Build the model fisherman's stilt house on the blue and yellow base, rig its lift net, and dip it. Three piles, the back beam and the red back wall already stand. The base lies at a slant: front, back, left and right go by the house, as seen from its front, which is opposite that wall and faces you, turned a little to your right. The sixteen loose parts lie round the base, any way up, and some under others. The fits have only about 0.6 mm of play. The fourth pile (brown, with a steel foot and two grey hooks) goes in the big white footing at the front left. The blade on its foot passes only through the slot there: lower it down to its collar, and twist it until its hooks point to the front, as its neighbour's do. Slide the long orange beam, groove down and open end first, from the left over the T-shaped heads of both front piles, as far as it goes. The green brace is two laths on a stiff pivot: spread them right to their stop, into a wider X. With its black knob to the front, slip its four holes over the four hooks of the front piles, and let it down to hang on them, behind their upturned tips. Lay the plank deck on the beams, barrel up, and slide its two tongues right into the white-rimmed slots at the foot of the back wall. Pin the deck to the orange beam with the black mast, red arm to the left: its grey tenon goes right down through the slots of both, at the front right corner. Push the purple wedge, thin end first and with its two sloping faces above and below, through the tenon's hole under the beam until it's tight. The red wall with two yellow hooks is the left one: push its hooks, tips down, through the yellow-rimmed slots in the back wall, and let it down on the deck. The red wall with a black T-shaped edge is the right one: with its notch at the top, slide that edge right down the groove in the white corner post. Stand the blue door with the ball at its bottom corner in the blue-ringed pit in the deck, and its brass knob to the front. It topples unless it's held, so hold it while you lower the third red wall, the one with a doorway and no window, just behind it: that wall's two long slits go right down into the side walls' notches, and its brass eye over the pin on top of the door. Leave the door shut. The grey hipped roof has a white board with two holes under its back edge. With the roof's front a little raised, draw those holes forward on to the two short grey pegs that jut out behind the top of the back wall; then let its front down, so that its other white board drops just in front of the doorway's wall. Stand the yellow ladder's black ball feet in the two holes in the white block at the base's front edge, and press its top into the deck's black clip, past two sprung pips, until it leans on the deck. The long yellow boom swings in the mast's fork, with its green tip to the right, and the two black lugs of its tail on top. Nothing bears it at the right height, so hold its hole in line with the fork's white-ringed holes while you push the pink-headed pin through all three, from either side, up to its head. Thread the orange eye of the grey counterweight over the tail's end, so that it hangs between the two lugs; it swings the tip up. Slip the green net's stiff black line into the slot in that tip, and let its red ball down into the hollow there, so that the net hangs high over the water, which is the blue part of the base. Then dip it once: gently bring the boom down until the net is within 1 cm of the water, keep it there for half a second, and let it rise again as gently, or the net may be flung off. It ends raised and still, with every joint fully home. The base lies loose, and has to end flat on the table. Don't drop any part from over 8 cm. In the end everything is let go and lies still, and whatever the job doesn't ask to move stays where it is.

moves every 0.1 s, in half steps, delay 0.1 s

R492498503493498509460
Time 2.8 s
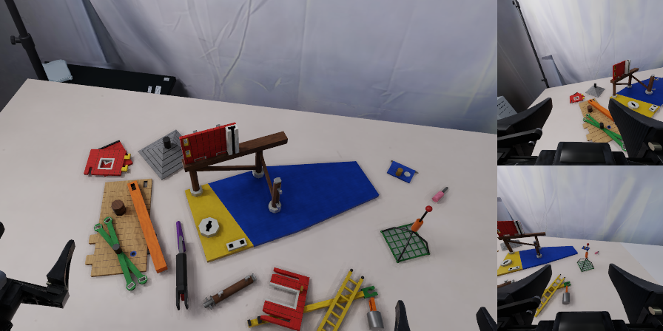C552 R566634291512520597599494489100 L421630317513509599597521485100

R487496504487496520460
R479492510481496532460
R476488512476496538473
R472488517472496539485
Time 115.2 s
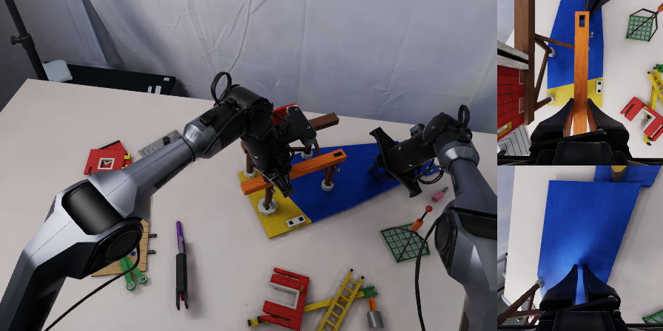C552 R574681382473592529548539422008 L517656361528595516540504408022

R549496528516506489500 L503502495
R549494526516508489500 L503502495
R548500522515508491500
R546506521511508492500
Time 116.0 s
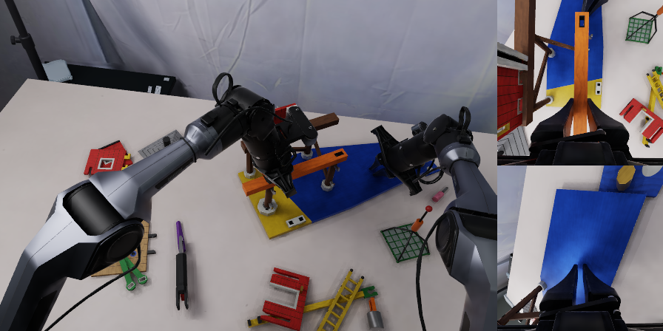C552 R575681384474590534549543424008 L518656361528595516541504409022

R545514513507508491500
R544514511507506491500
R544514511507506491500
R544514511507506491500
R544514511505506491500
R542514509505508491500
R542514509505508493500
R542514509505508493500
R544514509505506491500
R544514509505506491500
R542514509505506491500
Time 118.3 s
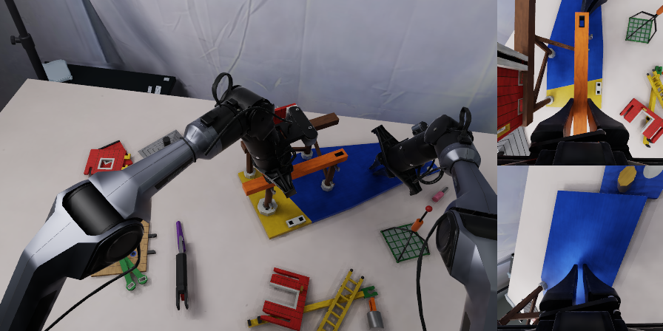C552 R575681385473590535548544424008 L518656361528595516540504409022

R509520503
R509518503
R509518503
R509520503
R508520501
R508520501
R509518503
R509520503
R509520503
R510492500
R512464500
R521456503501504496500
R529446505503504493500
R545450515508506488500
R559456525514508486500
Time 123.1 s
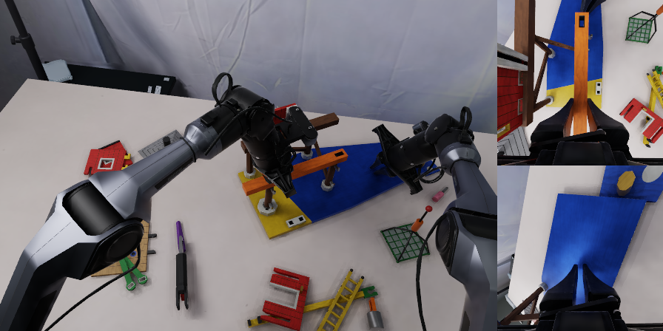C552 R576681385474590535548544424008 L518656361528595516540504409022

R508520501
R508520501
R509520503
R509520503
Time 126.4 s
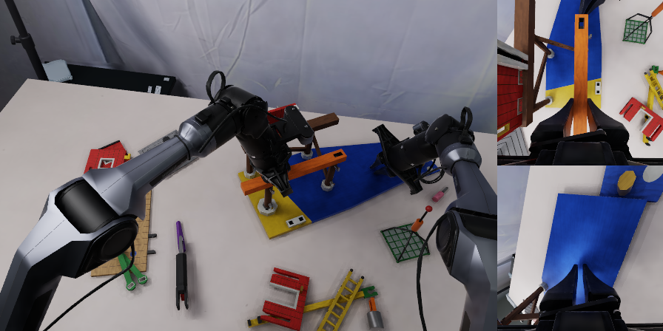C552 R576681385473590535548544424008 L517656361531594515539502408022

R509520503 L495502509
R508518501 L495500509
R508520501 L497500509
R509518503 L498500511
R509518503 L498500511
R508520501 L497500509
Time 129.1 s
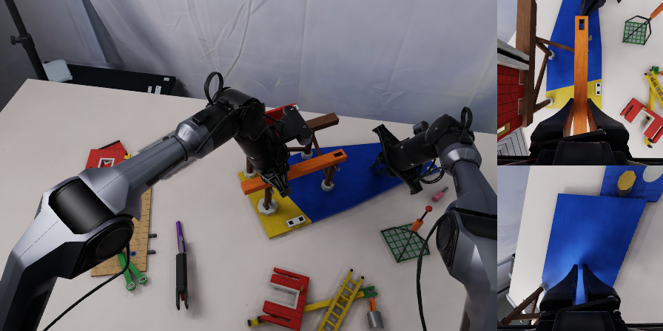C552 R576681385473590535548544424008 L517656361533593516539502408022

R509520503 L499494504496500499490
R509520503 L502494502498500500490
R508520501 L502494500502500502490
R508520501 L502496500506500501490
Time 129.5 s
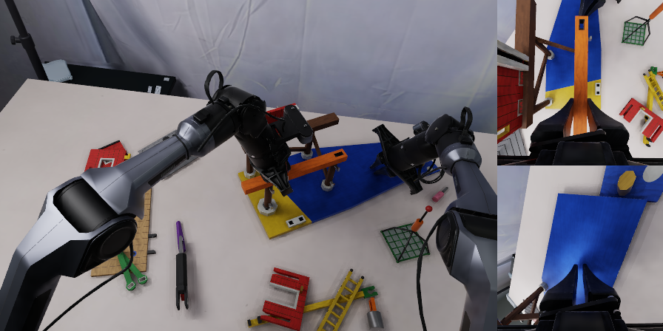C552 R576681385473590535548544424008 L517656361533593514539501408022

R509520503 L500500502508500501490
R508520501 L499500504504498501490
R508518501 L497500505500498500490
R509520503 L497500505
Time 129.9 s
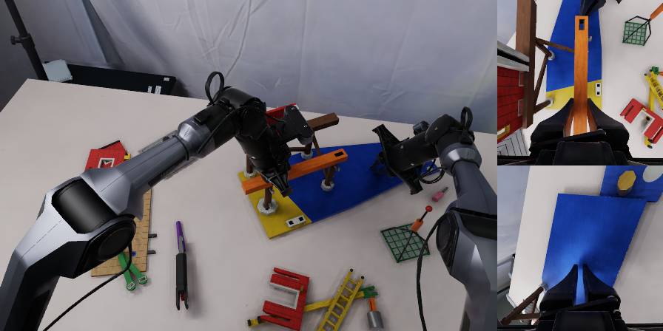C552 R576681385473590535548544424008 L517656361533593516539502408022

R509520503 L497500505
R508518501
R508520501
R508520501
R509518503
R509520503
R508518501
R508520501
R509520503
R509520503
R509518503
R508520501
R508520501 L502498498504500499490
R508520501 L503496495506500497490
R508520501 L501500496
R509520503 L502504498499500496490
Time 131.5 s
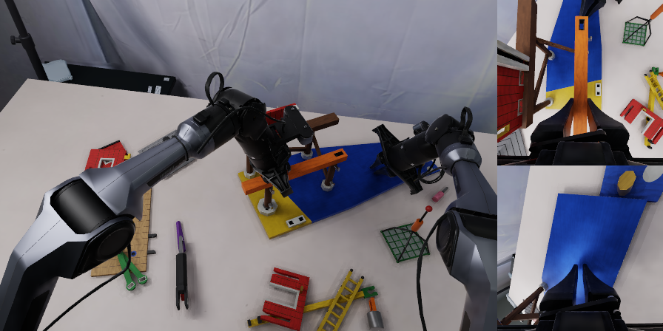C552 R576681385473590535548544424008 L517656361533593516539502408022

R509520503 L500504502
R509518503 L501504504495502497490
R508520501 L501500504500502498490
R508520501 L503496506504502499490
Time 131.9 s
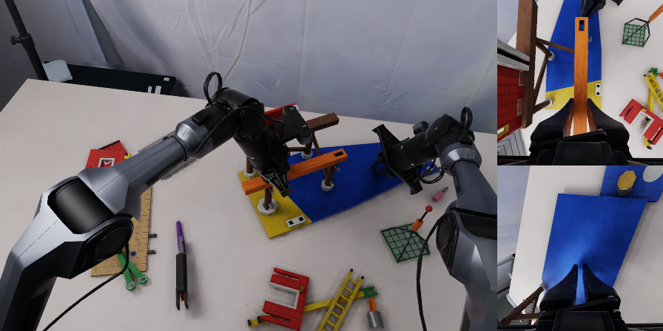C552 R576681385473590535548544424008 L517656361534593516539501408022

R508520501 L503496504506500501490
R508520501 L503496504506500501490
R508520501 L505494503
R509520503 L504494501500500498490
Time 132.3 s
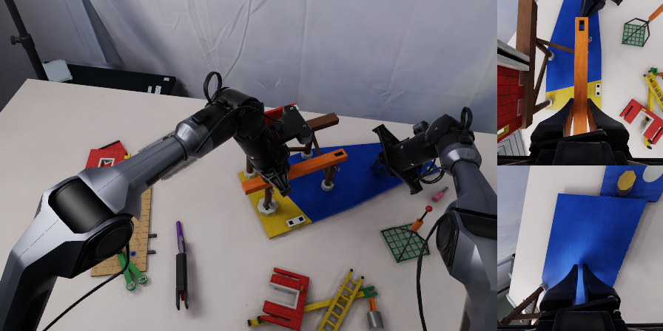C552 R576681385473590535548544424008 L517656361534593516539501408022

R509520503 L504496499
R508518501 L504498497498500498490
R508520501 L506500497500500498490
R509520503 L507502495504500499490
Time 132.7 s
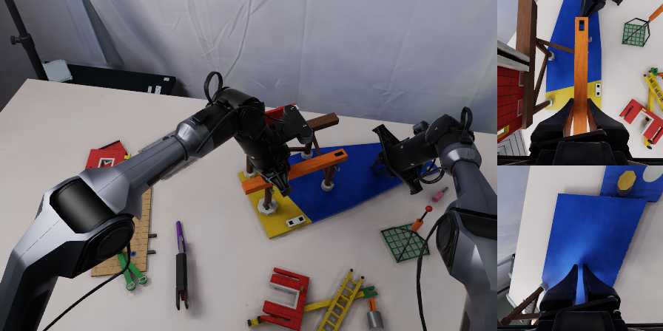C552 R576681385473590535548544424008 L517656361534593516539501408022

R509518503 L508502499
R508520501 L506504501506500501490
R508520501 L503502504504500499490
R509518503 L501500506500500498490
R508520501 L501500504
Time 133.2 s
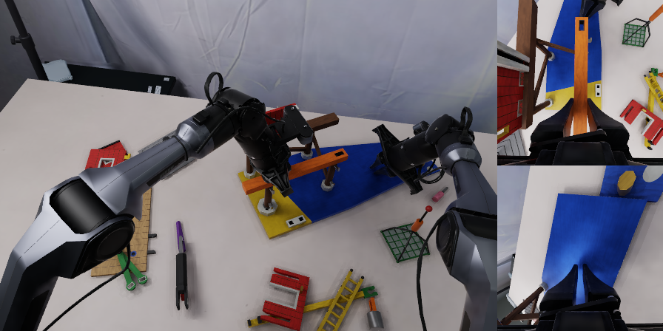C552 R576681385473590535548544424008 L518656361534593516539501408022

R508520501
R509518503
R508520501
R508520501
R508520501
R509520503
R509520503
R508518501
R508520501
R509520503
R509518503
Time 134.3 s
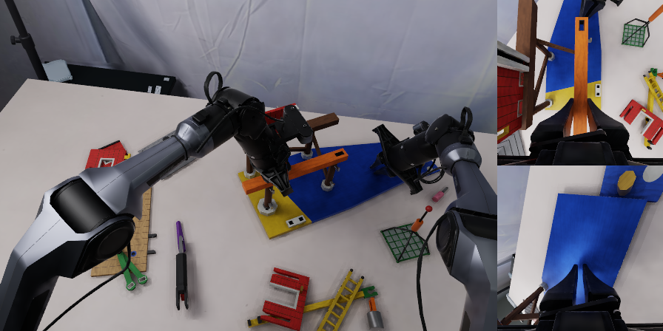C552 R576681385473590535548544424008 L518656361534593515539501408022

R509518503
R508520501
R508522501 L502496500504500499490
R508520501 L502492498508500499490
R508520501 L502494498504500499490
R508520501 L500496500500500498490
R509520503 L500498500
R509518503 L500500500497500496490
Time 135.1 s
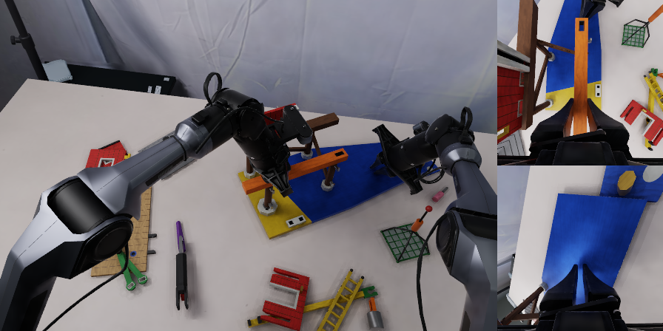C552 R576681385473590535548544424008 L518656361535592516539501408022

R508518501 L502502500500500498490
R508520501 L506504499504500499490
R508520501 L506504499506500501490
R508520501 L506504499507500503490
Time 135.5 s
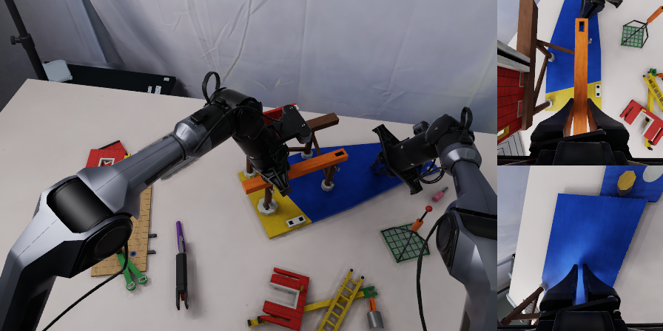C552 R576681385473590535548544424008 L518656361536592516539500408022

R509520503 L504502499504500501490
R509520503 L502498502500498500490
R508520501 L502496502498498498490
R508520501 L504492499496500499490
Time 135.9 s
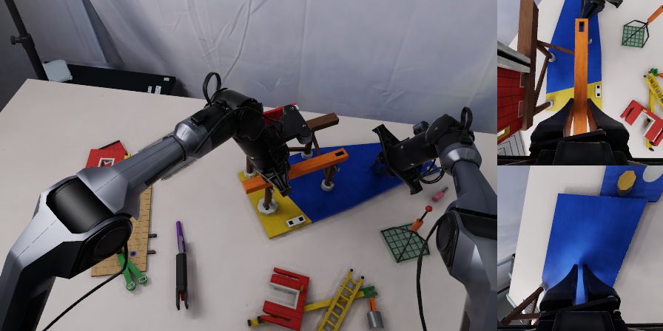C552 R576681385473590535548544424008 L518655362536592516539501408022

R509518503 L504492499500500500490
R508520501 L506492497
R508520501 L506496497504500501490
R509520503 L506498497507500503490
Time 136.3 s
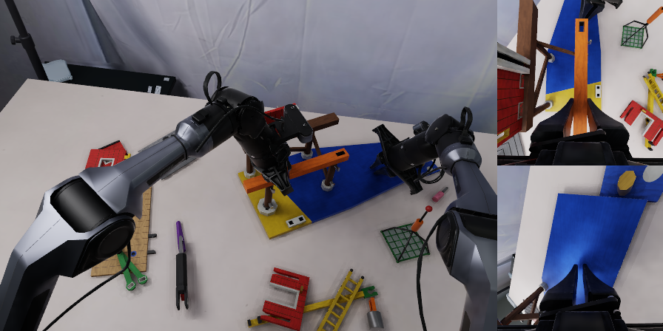C552 R576681385473590535548544424008 L518656362536592516538501408022

R509518503 L504500497504498501490
R508518501 L500500500500498500490
R508520501
R508520501
R509518503
R509520503
R508520501
R508520501
R508520501
R509520503
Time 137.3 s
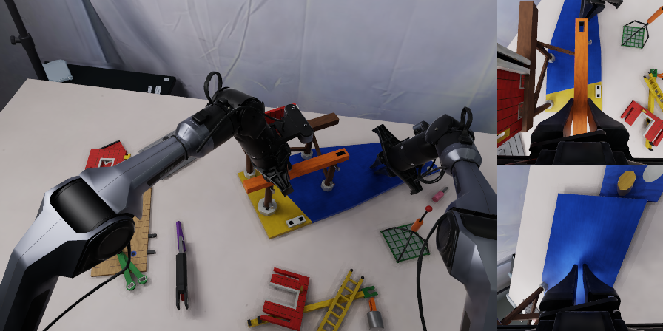C552 R576681385473590535548544424008 L518655362536592516539501408022

R509518503
R508520501
R508520501
R509520503
R508520501
R508518501 L502496498504500499490
R509520503 L502492498508500497490
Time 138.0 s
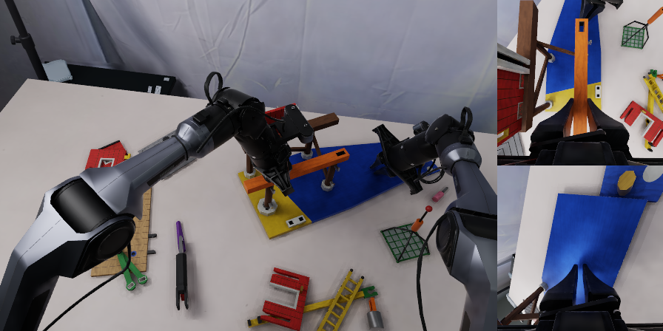C552 R576681385473590535548544424008 L518656362536592516539501408022

R509520503 L500494500504500497490
R509518503 L498496502497500496490
R508520501 L500498502495500497490
R508520501 L500500502493500495490
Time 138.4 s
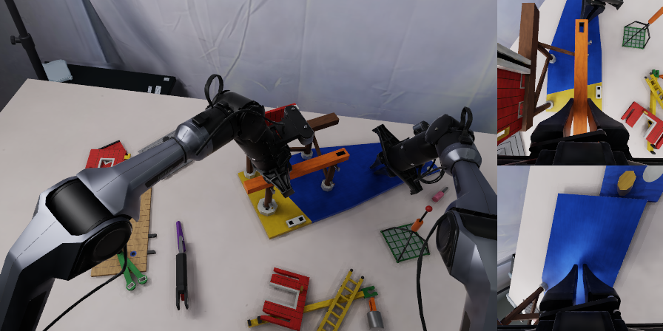C552 R576681385473590535548544424008 L518655362536592518539503408022

R508520501 L502502500497502496490
R508520501 L504504499502502500490
R508520501 L504506499
R509518503 L504506501504502501490
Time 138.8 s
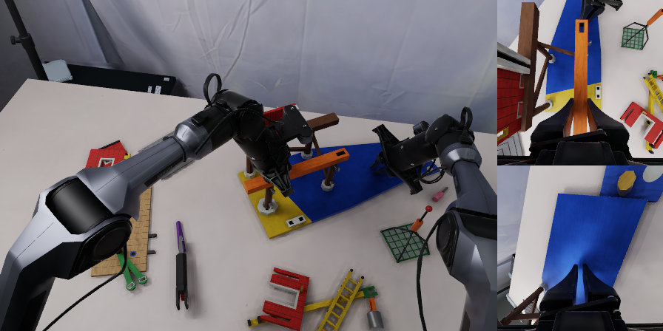C552 R576681385473590535548544424008 L518655362537591517539502408022

R508520501 L503502504502500500490
R508520501 L501500506498500498490
R509520503 L501496504495500497490
R509518503 L502492502493500497490
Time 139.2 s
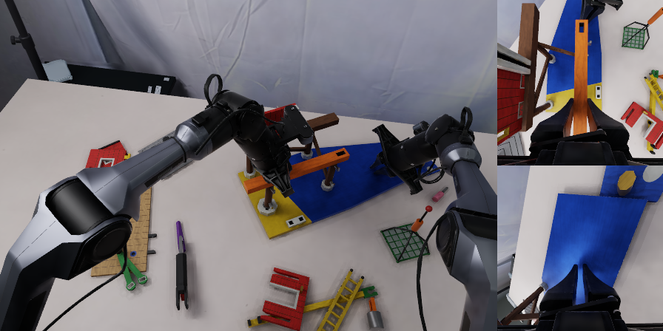C552 R576681385473590535548544424008 L518655362536591518539502408022

R508518501 L504492501498500498490
R508520501 L506490499502502500490
R508520501 L504494497
R509518503 L504500499504500501490
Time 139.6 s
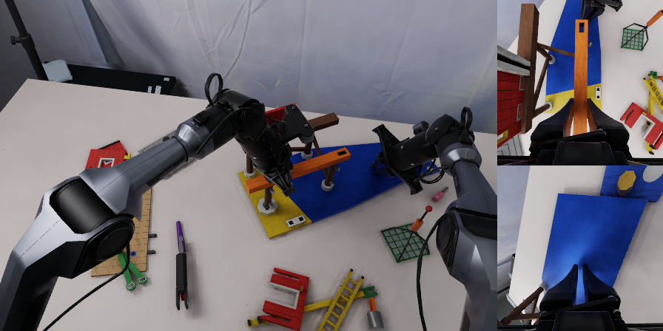C552 R576681385473590535548544424008 L519656362537591517539501408022

R509520503 L500500502502500500490
R508520501 L499500504498500498490
R508520501
R508520501
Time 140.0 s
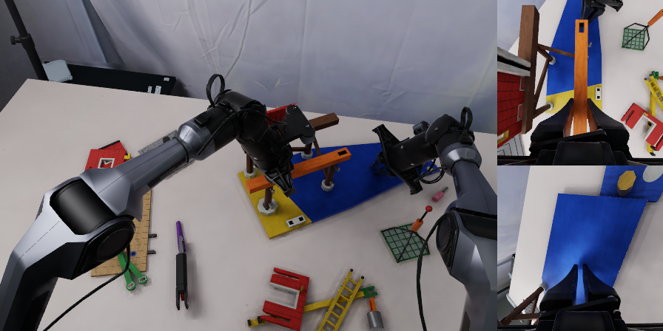C552 R576681385473590535548544424008 L519655362536591518539503408022

R508520501
R508520501
R509518503
R509518503
R508520501
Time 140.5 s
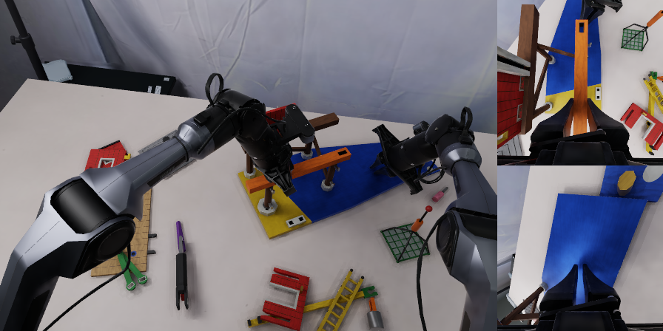C552 R576681385473590535548544424008 L519655362537591517539501408022

R508520501
R508520501
R509518503
R509518503
R508518501
R508522501
R508520501
R509518503 L501498496504500499490
R509518503 L503494491508500499490
R508520501 L503500493504500497490
R508520501 L501504496500500498490
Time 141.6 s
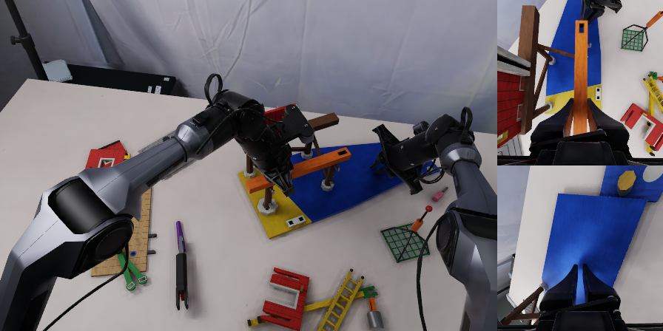C552 R576681385473590535548544424008 L519655362538591518539502408022

R508520501 L500506500498500498490
R509520503 L500506502495500497490
R509518503 L501504504498500500490
R508518501 L501502504502502502490
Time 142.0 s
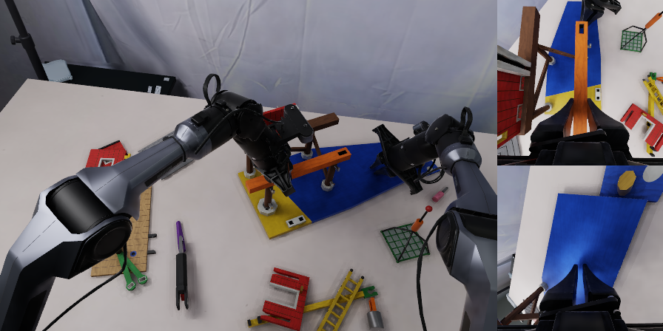C552 R576681385473590535548544424008 L519655362539591517539501408022

R508520501 L502496502
R508520501 L500492502507500503490
R509520503 L504492497502500502490
R508520501 L507492493
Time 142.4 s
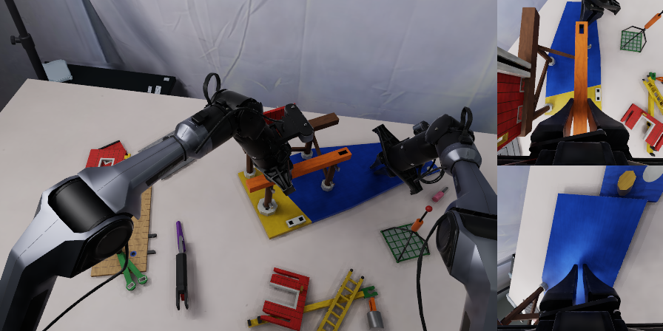C552 R576681385473590535548544424008 L520655362539591517538501408022

R508520501 L508496488496500499490
R509518503 L508500485
R509518503 L508500488500500500490
R508520501 L507504491502500502490
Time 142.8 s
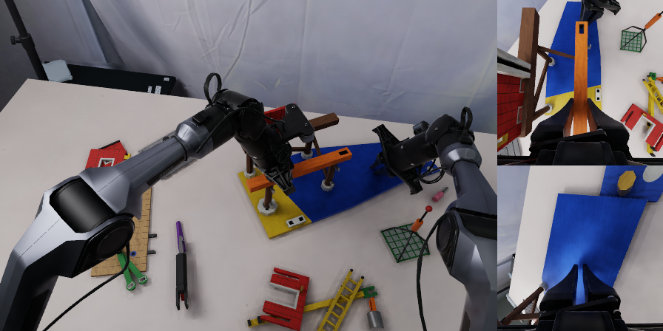C552 R576681385473590535548544424008 L520655362539591517539501408022

R508520501 L503506495
R508520501 L500510502505498503490
R508520501 L497512505505498503490
R509520503 L499504504
R508520501 L502498500500498500490
R509518503
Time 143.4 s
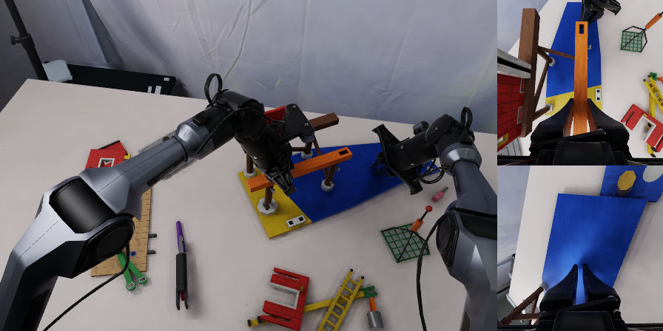C552 R576681385473590535548544424008 L520655362539591518539501408022

R509518503
R508520501
R508520501
R508520501
R508520501
R509520503
R508520501
R508520501
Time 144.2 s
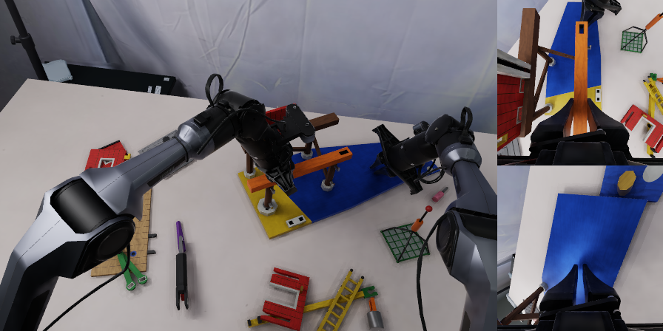C552 R576681385473590535548544424008 L520655362538591518539501408022

R509520503
R509520503
R508518501
R508520501
R508520501 L500496498502502498490
R509518503 L502490498506502497490
R509520503 L500492500504502497490
R508520501 L498494500499500496490
R508520501 L498498502
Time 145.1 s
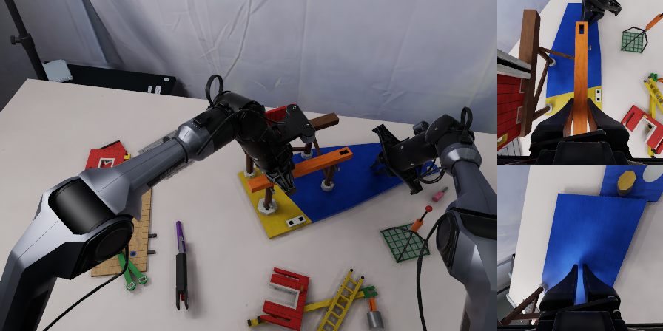C552 R576681385473590535548544424008 L520655362539590519539502408022

R509518503 L500502502495502495490
R508520501 L502504500499502496490
R508520501 L504506499502502498490
R509518503 L504506499504502499490
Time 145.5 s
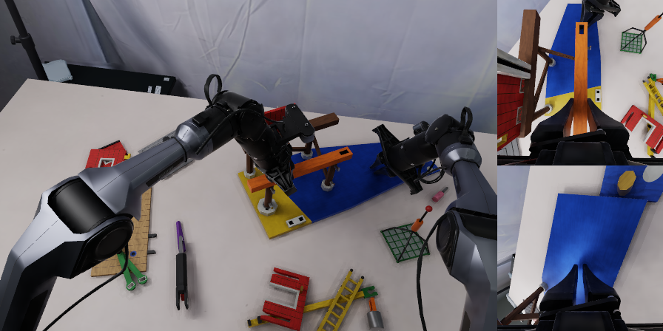C552 R576681385473590535548544424008 L520655362539590518539501408022

R509518503 L504506499506502501490
R508520501 L500502502502500500490
R508520501 L499500504498500498490
R508520501 L501494504
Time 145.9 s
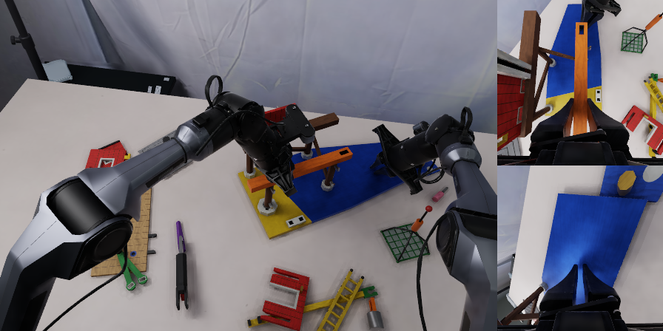C552 R576681385473590535548544424008 L520655362539590519539502408022

R508520501 L502490502495500497490
R508520501 L504488499497500496490
R509520503 L506488499502500498490
R509520503 L504494499504502499490
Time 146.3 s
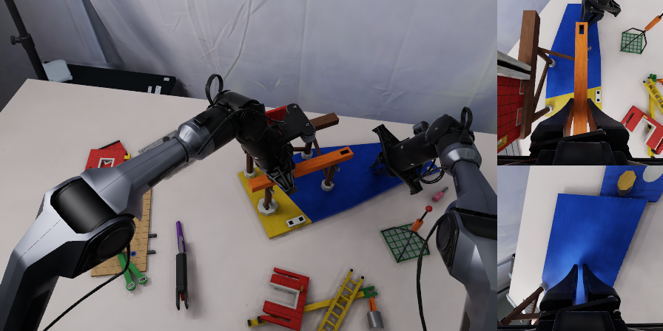C552 R576681385473590535548544424008 L521655363539590518539501408022

R508518501 L504500499506502499490
R508520501 L500500502502500500490
R508520501 L499500504500500498490
R509518503
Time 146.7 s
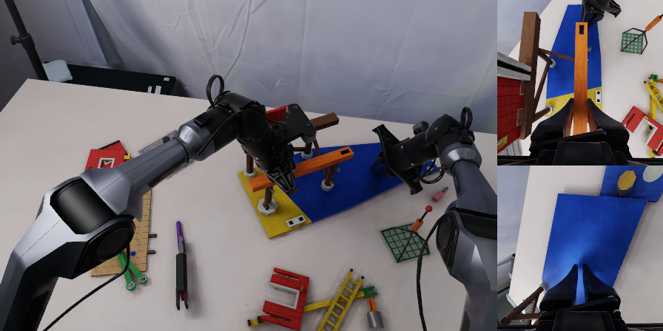C552 R576681385473590535548544424008 L521655363539590519539502408022

R508520501
R508518501
R509520503
R509520503
R508518501
R508520501
R508520501
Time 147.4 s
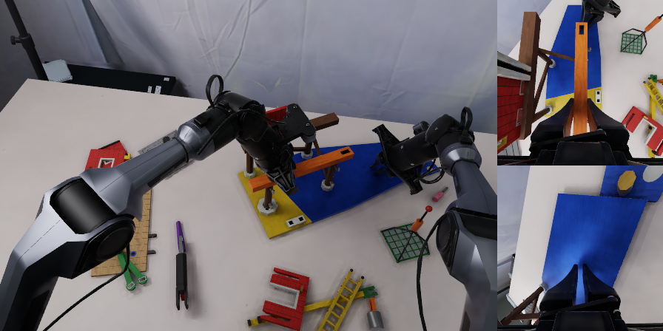C552 R576681385473590535548544424008 L521655363540590518539502408022

R508520501
R509518503
R509518503
R508520501
R508522501
R508520501
R508518501 L500496498502500500490
R508520501 L501490496506500499490
R509518503 L500492498504500497490
R508520501 L500494500499500496490
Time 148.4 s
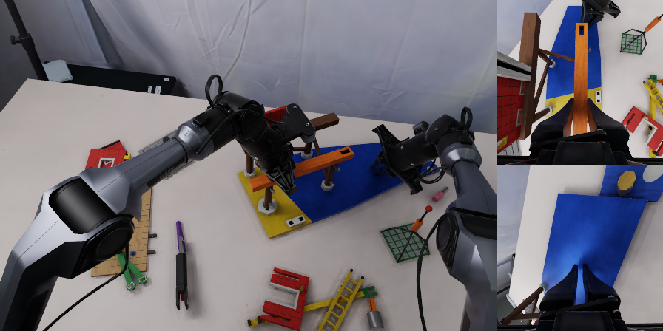C552 R576681385473590535548544424008 L521655363540590519539502408022

R508520501 L500498500495500497490
R509518503 L500502500495500497490
R508520501 L502504498500500498490
R508520501 L504508497502500502490
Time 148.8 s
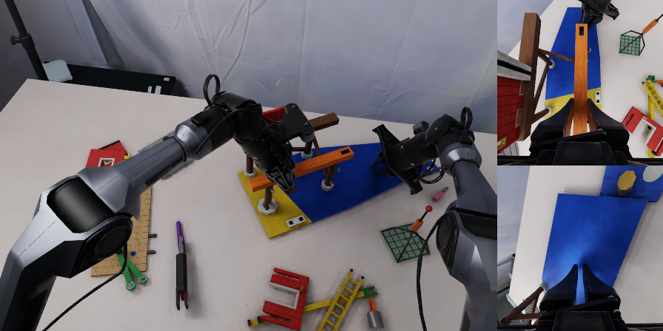C552 R576681385473590535548544424008 L521655363542589518539500408022

R509520503 L504508497505500503490
R508520501 L504508497507500503490
R508518501 L502504500502500502490
R509520503 L500500502498498500490
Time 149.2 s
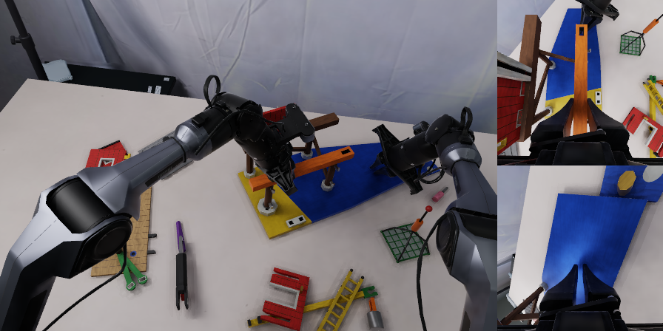C552 R576681385473590535548544424008 L521655363542589519539501408022

R509518503 L502494500496498501490
R508518501 L502488500494500499490
R508520501 L502488498498500500490
R508520501 L501488494502500502490
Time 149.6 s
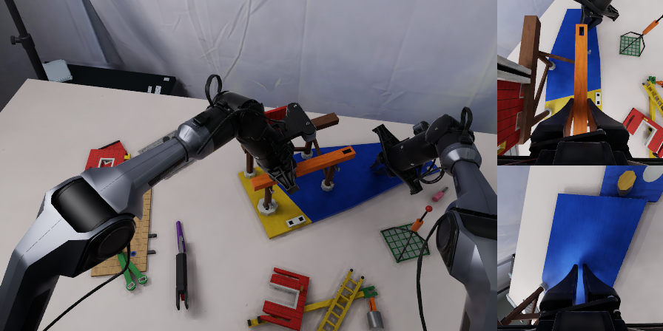C552 R576681385473590535548544424008 L522655363542589518538500408022

R509520503 L499494494
R508520501 L499500494505500503490
R508520501 L499500494505500503490
R508520501 L497500496502498502490
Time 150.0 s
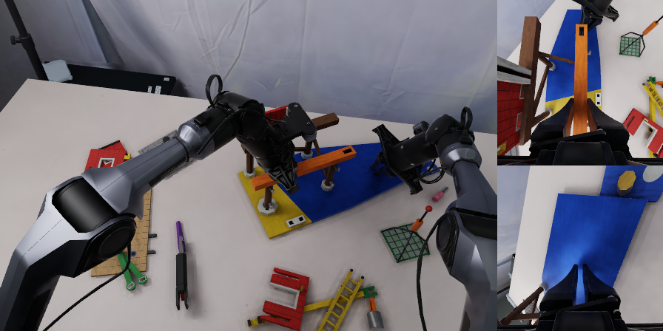C552 R576681385473590535548544424008 L522655363542589518538501408022

R509520503 L495500497498498500490
R508520501 L495500497
R508518501 L495500497
R509518503 L495500497
R508520501 L496500499
R508520501 L495500497
R508520501 L495500497
R509518503 L498500498
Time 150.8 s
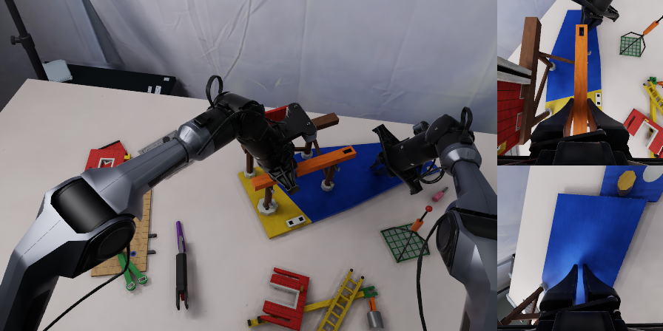C552 R576681385473590535548544424008 L522655363542589519539501408022

R509520503
R508520501
R508520501
R508520501
R509518503
R508520501
R508520501 L496500499
R509520503 L496498499502500498490
R509518503 L496498499
R508518501 L498498500501500496490
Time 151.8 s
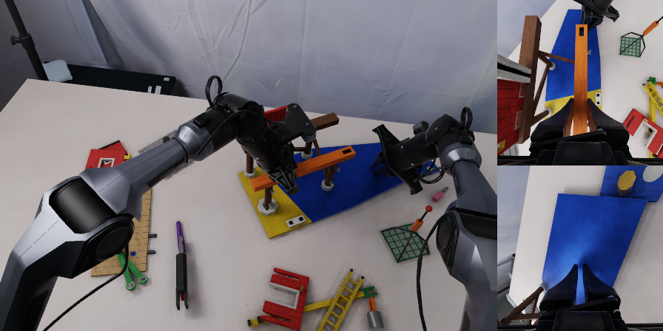C552 R576681385473590535548544424008 L522655363542589519539501408022

R508520501 L507498503
R508520501 L511498504502502500490
R508520501 L517498503
R508520501 L519498505
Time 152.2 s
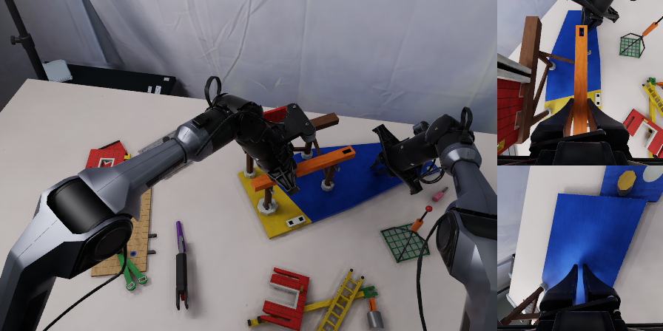C552 R576681385473590535548544424008 L522655363543588519539501408022

R509518503 L521498505
R508518501 L523498506
R508518501 L517498503
R509520503 L512498502
